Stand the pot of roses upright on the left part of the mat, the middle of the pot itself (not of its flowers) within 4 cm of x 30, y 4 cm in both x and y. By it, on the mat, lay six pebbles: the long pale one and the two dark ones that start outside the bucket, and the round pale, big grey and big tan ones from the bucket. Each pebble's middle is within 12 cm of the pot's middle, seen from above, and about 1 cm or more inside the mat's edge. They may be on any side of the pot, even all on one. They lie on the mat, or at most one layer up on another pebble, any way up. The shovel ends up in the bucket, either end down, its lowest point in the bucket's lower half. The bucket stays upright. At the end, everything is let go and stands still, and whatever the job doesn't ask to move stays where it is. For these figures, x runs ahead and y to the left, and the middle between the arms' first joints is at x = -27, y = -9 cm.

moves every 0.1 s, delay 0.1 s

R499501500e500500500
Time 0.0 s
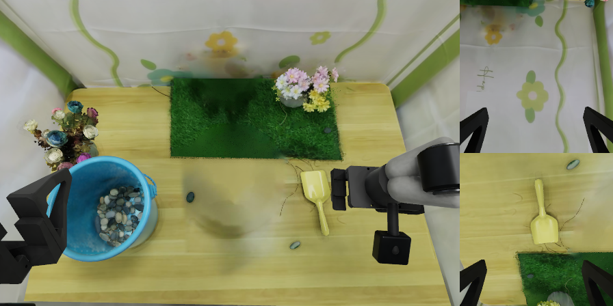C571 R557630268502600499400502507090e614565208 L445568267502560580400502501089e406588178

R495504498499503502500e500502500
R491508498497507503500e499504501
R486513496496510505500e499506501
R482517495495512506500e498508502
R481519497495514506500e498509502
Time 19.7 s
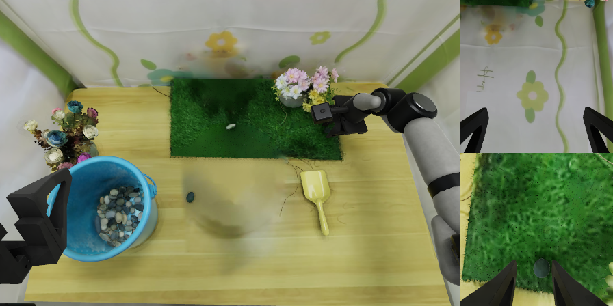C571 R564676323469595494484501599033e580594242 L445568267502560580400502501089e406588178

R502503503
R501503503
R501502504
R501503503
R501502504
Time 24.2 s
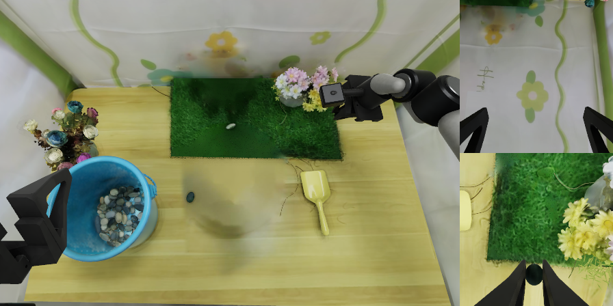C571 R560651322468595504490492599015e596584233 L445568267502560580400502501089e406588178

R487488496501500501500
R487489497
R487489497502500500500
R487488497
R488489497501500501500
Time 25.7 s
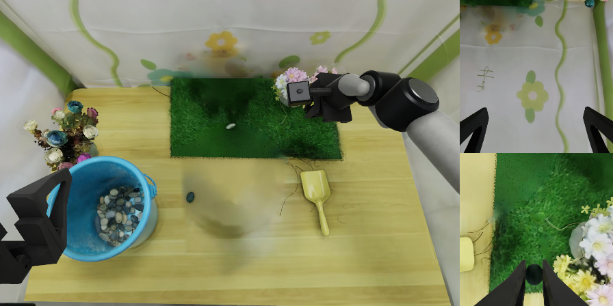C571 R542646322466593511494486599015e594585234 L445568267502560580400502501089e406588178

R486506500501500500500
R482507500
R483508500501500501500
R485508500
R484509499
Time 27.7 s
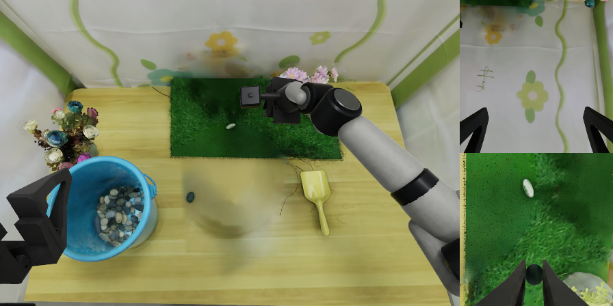C571 R519657329465592519498479598015e578594241 L445568267502560580400502501089e406588178

R483509502
R483510502
R484509501500500501500
R484509501
R484509502
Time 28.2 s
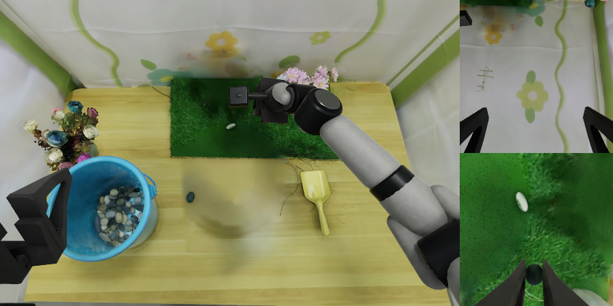C571 R513661331465591520499479598015e572596243 L445568267502560580400502501089e406588178

R489507501
R488505502
R488507503
R486508504
R485507505
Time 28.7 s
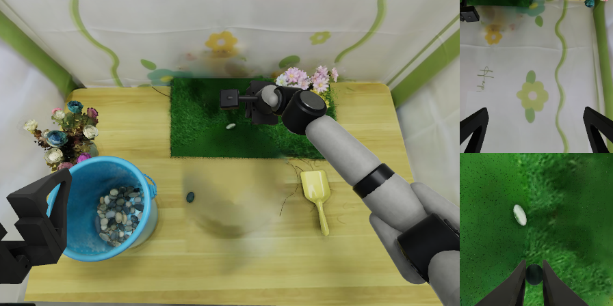C571 R508665333465592519498479598015e566597245 L445568267502560580400502501089e406588178

R486507506
R487507505
R487505504
R488505504
R490504504
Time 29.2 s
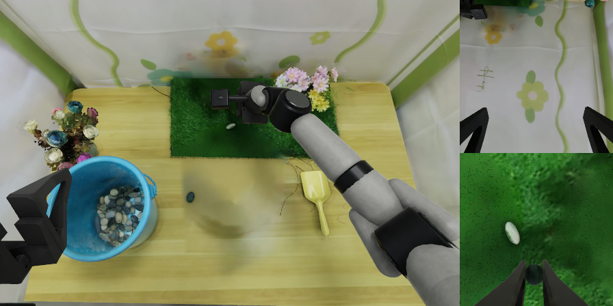C571 R503669335465592519498479598015e559598248 L445568267502560580400502501089e406588178

R492502503
R494503503
R495504503
R496505502
R495504502
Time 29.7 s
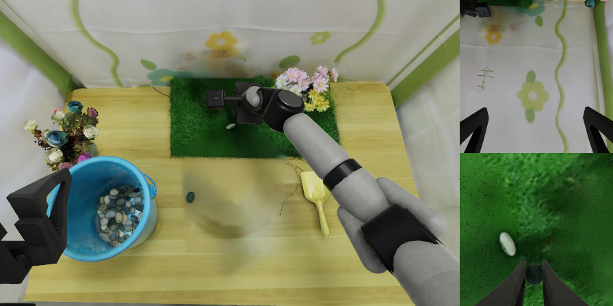C571 R501672336465592519498479598015e554597249 L445568267502560580400502501089e406588178

R496504501
R496503501
R496504501
R496505501
R496504501
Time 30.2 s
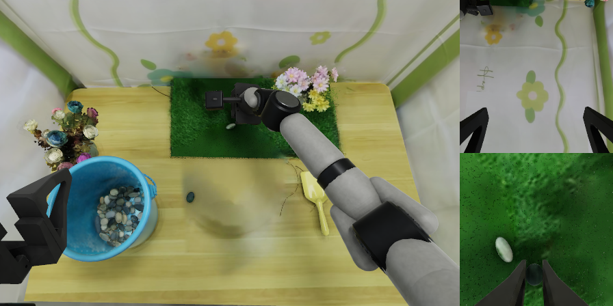C571 R500674337465592519498479598015e551597249 L445568267502560580400502501089e406588178

R496504501
R496504501
R496504501
R495503500
R495503501
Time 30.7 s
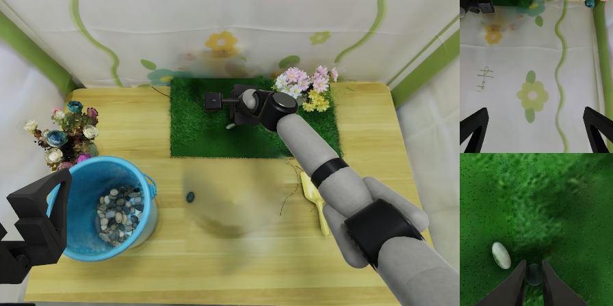C571 R499677337465592519498479598015e548596250 L445568267502560580400502501089e406588178

R496503501
R498502500501500501514
R497498501501500501512
R497499500500500501508
hold
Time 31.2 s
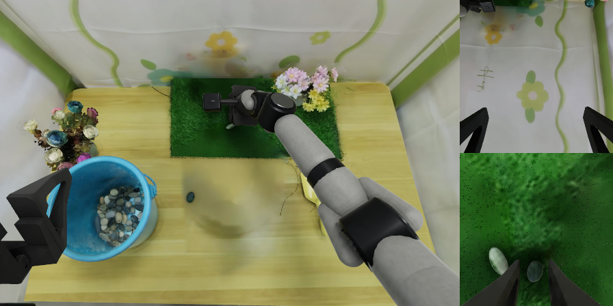C571 R499677338464591520498478598026e547596250 L445568267502560580400502501089e406588178

hold
hold
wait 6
R502495497
R503490493
R505488492
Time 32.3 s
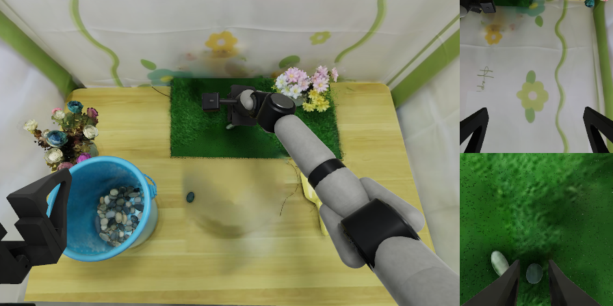C571 R497674337463590520498477597026e550597250 L445568267502560580400502501089e406588178

R509491491
R508492490
R506491489
R505490489
R505490489
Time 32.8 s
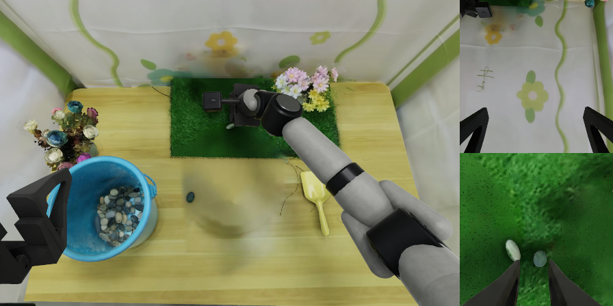C571 R499668333463591521499477597026e558599247 L445568267502560580400502501089e406588178

R504495493
R503500496
R501502497
R501502497
R500501497
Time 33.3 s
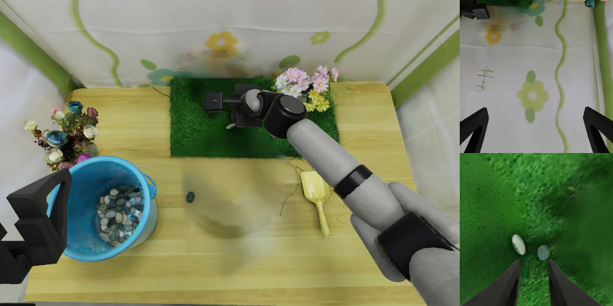C571 R500667332463591521499477597026e561599246 L445568267502560580400502501089e406588178

R500502497
hold
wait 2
R502496501501499499500e503497501
R508486503504496497500e511489503
R518473505506494493500e522476505
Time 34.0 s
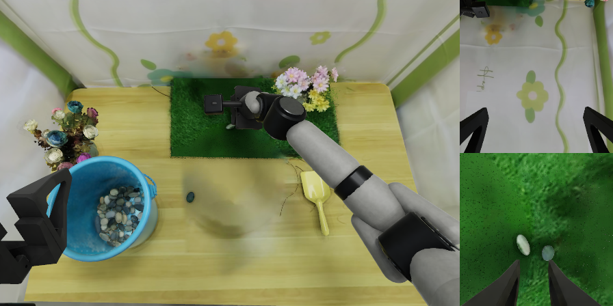C571 R501666330465592520494477597026e566593246 L445568267502560580400502501089e406588178

R530457509509492490500e531462507
R540449506510490488500e539449504
R550449496509490486500e544439498
R561452485506492484500e545431490
R568452476504495485500e543425480
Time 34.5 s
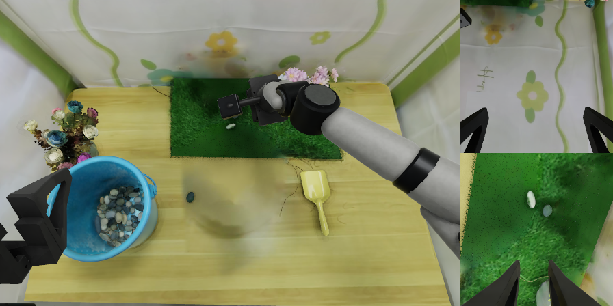C571 R518648324480595522473473592026e580574243 L445568267502560580400502501089e406588178

R573453468502498486500e539424470
R573456461500502488500e534428461
R567461457498505490500e527436455
R556465456498507493500e521447453
R543470461499507496500e515459456
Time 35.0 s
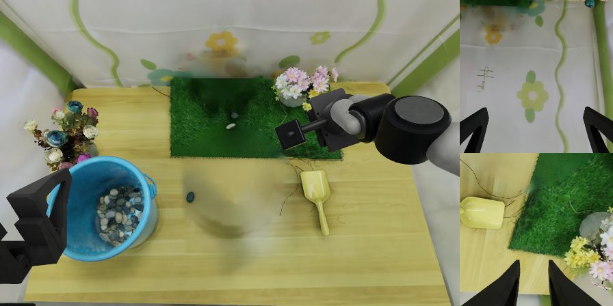C571 R549631299498599515471485594026e595544228 L445568267502560580400502501089e406588178

R529477470500506499500e510470464
R517485484501504500500e505483477
R506491496e502493490
R500495502
R498497503
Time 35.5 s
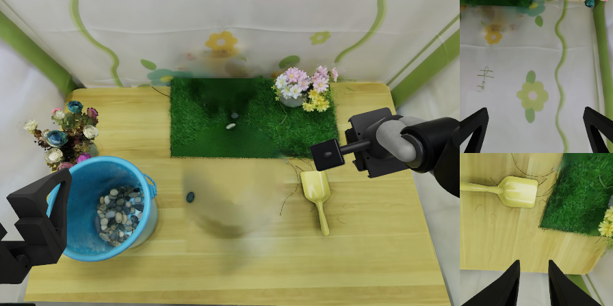C571 R556625289500599514476487596026e599534216 L445568267502560580400502501089e406588178

R498498503
R499498503
R500498503
R500498502
hold
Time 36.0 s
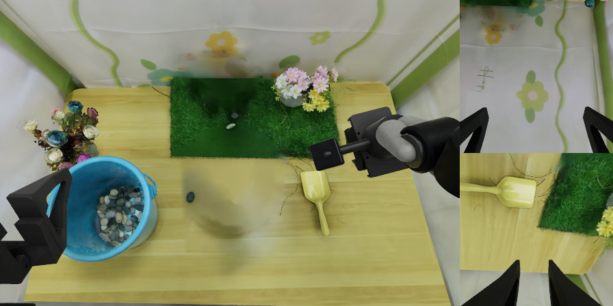C571 R556625290500599515476486596026e599534216 L445568267502560580400502501089e406588178

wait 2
Le500500500
L499500501500500499500e500500501
L497499503500500498500e499501503
L494497506500500497500e499501505
L492495507500499495500e498502506
L491495508500499494500e498503507
L491495509500500493500e498503509
L489494511500499493500e498503510
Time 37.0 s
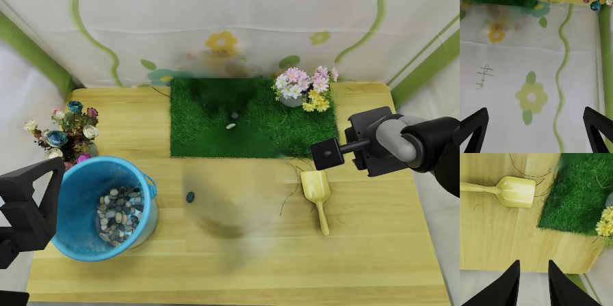C571 R556625290500599515476486596026e599534216 L442568271508561579401512501089e405589181

L488494512500499492500e498503512
L488494514500500491500e498503513
L487495516499500491500e498503515
L489496517499500491500e497502517
L490496517499501490500e498503518
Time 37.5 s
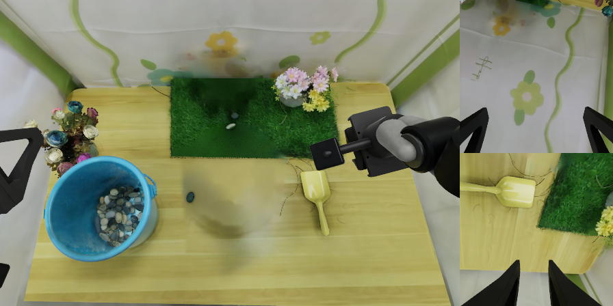C571 R556625290500599515476486596026e599534216 L438567278518562576404527501089e404590188

L490497519498501489500e498502519
L492498521497502489500e498501520
L495499521497502490500e498500522
L497501522497503490500e499500522
L501503523496504490500e500499523
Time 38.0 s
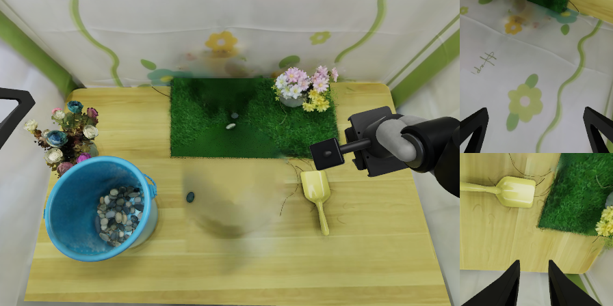C571 R556625290500599515476486596026e599534216 L435568288533563570411545502089e404591198

L505504524495505490500e500498525
L509504523495505491500e501496526
L512505523494506493500e502495526
L517507523493507493500e502493526
L521508522493507494500e503492526
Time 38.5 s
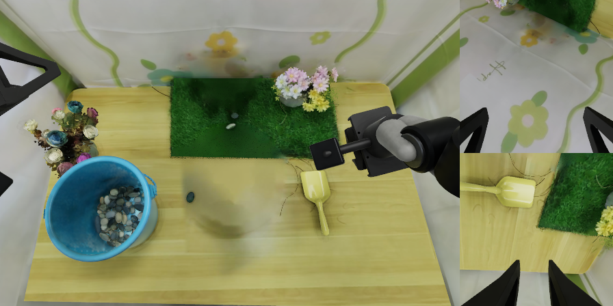C571 R556625290500599515476486596026e599534216 L442574300550566557419559503089e405589210

L525508519493508495500e504491526
L529510517492509497500e505490526
L531511515492509498500e506488526
L534512512492509500500e507486524
L535514508492510501500e507484523
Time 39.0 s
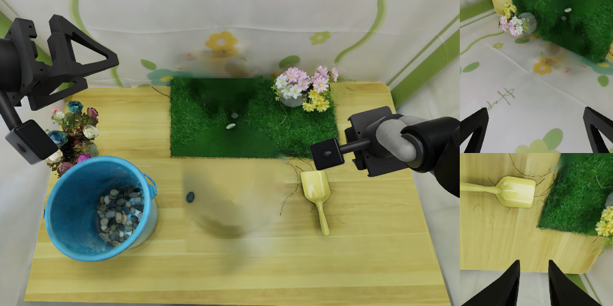C571 R556625290500599515476486596026e599534216 L459584307561572534423563505089e408583223

L536515504491511503500e508483523
L535516500491511504500e509482522
L535517497492511506500e510482520
L532519494492510507500e510481518
L529521490492510508500e510480517
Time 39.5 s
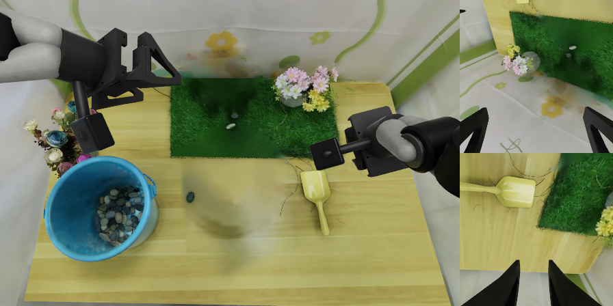C571 R556625290500599515476486596026e599534216 L475594305559580511419558508089e412575232

L524522488492510510500e510479515
L519522486492509511500e511479514
L515522485493509512500e511479512
L510523483494509513500e510480510
L505523482495508514500e510480509
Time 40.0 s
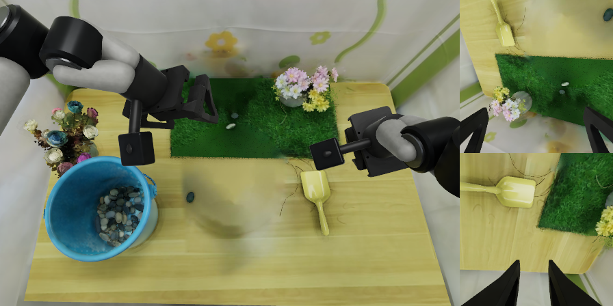C571 R556625290500599515476486596026e599534216 L484608296542590489411543514089e417566238

L500521483495508514500e510480507
L496520484495507513500e510481507
L492518485496506513500e509482505
L490517485497506513500e508483503
L487515487497505513500e508484503
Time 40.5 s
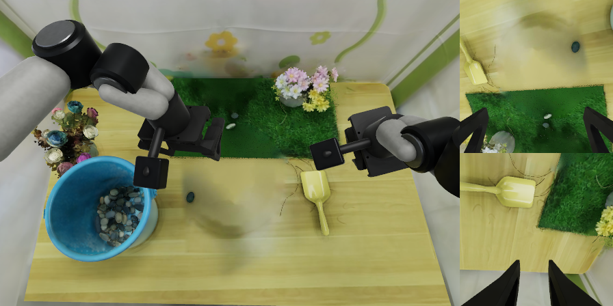C571 R556625290500599515476486596026e599534216 L481620286518596476405523521089e421558241

L485513488497504512500e508485502
L484510489498504511500e507486501
L484508491499504510500e506488501
L486507493499503509500e506490501
L487505495499502508500e505492501
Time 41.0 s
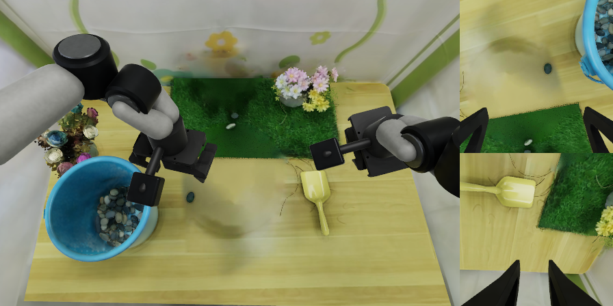C571 R556625290500599515476486596026e599534216 L473627280498596471404506526089e424552241

L489504496499502506500e504493501
L492502498499502505500e503495501
L495501499e502497501
Le501498500
hold
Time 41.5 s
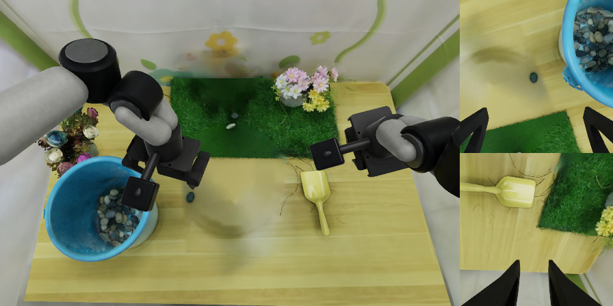C571 R556625290500599515476486596026e599534216 L469628279491595470404499529089e426550242

hold
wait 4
L504514502
L507529503
L510539501
L507528498
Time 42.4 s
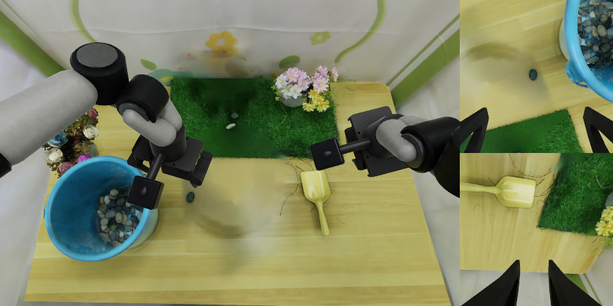C571 R556625290500599515476486596026e599534216 L471636280490595471405499530089e427555243

L506526501499499499473e507514507
L506530507501499500473e509517508
L507537506500500501485
L508527500
L502527496499499499477
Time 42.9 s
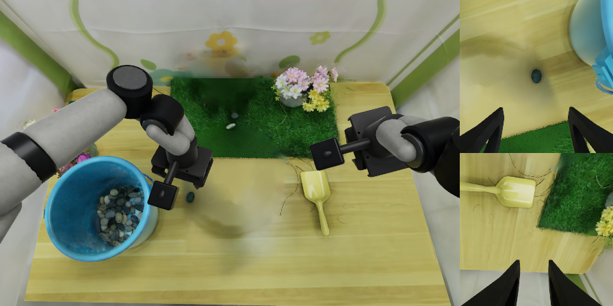C571 R556625290500599515476486596026e599534216 L473651281489595470404499529061e430565246

L496530497500499499476
L493536493500499500486
L495528491
L497522494
L498518499
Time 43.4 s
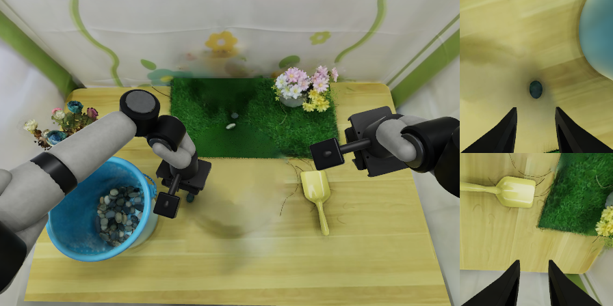C571 R556625290500599515476486596026e599534216 L471663280490595471404498528035e430575245

L498518498
L499517494
L499513496
L499510499
L499509499
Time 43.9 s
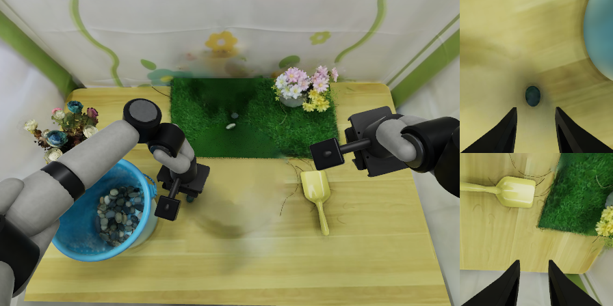C571 R556625290500599515476486596026e599534216 L470669280490595471404498528035e430580245

L500509497e503501501
L500508497e503500502
L499507499
L499504503
L500503502
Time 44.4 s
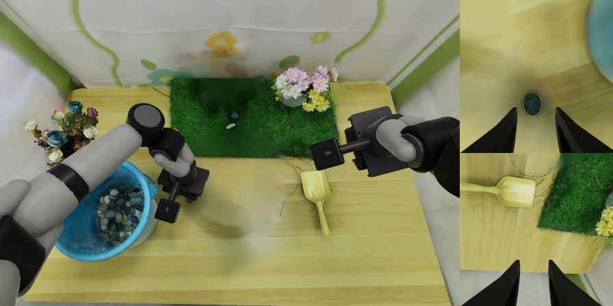C571 R556625290500599515476486596026e599534216 L469672279490595471404498529035e431581245

L500503499
L501502499
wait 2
L502508499
L504514500
L505515498
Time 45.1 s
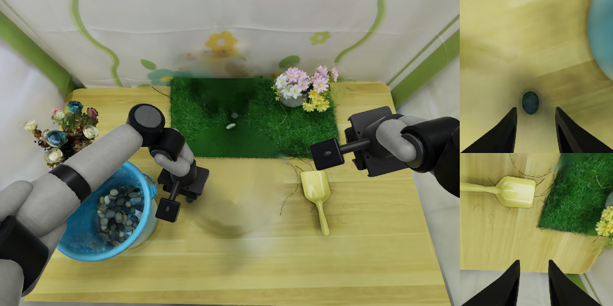C571 R556625290500599515476486596026e599534216 L469675280490595472404498528035e432583245

L504509498
L502507499
L500507501
L501508499
L501508498e506501503
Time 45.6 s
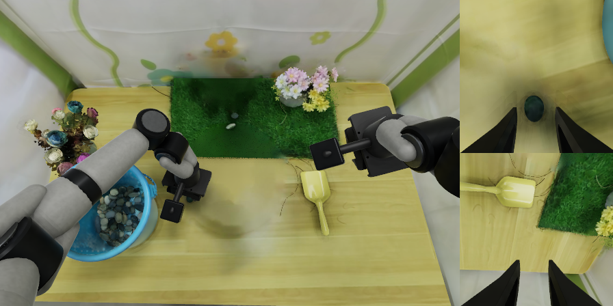C571 R556625290500599515476486596026e599534216 L470679279490595471404498528035e434587245

L501507499e506500503
L500507500
L501504503
L501502501500500499495
L500502499499500499495
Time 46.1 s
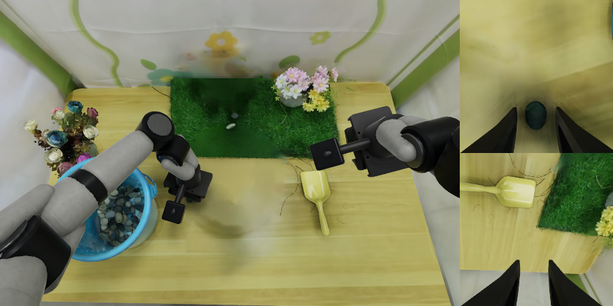C571 R556625290500599515476486596026e599534216 L471682279490595471404499529034e435588245

L500501499499500500490
L500500499500500500490
L501500500500500500490
L500500500500500500490
L499500500500500500490
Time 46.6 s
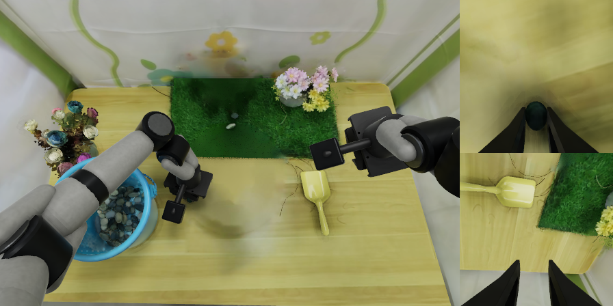C571 R556625290500599515476486596026e599534216 L471682279491595471404499529018e435588245

L499500500500500500491
L500500500500500500495
L500500500500500500495
L500500500500500500495
L500500500500500500505
